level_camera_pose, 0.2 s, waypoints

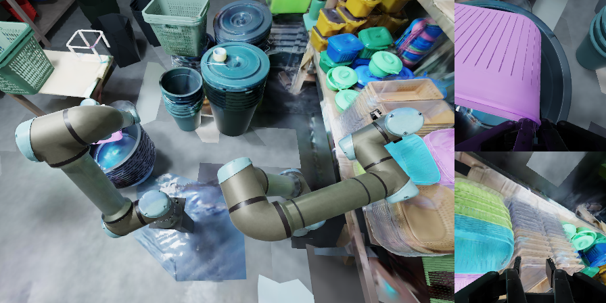R 631 605 442, 53 71 47, -49 -20 85, 38. L -676 997 689, -11 96 26, 91 0 41, 3. Camera 1639, 2 88 47, 100 -2 0
R658651361553571547451480585038 L331749422489596526591500541003

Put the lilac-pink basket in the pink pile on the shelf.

R644658372543576549438486577040 L350749422496596529600502508000
